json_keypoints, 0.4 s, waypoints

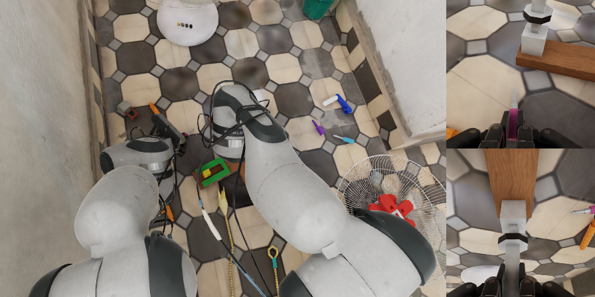R 699 -31 138, 66 22 -72, -31 95 0, 19. L 653 109 42, 37 -59 -72, -84 -54 1, 13. Camera 308 115 1003, 27 -14 -95, -21 -97 8
{"right": {"points": [620.2, -57.1, 224.3, 705.1, -49.4, 137.5, 692.8, -12.3, 137.7]}, "left": {"points": [609.1, 180.1, 127.6, 639.5, 100.1, 41.9, 667.4, 118.0, 41.4]}}

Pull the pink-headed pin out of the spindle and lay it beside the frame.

{"right": {"points": [620.6, -56.9, 221.6, 702.5, -40.2, 134.9, 696.2, -21.1, 135.0]}, "left": {"points": [609.2, 180.1, 127.5, 645.0, 103.6, 41.6, 661.8, 114.5, 41.4]}}
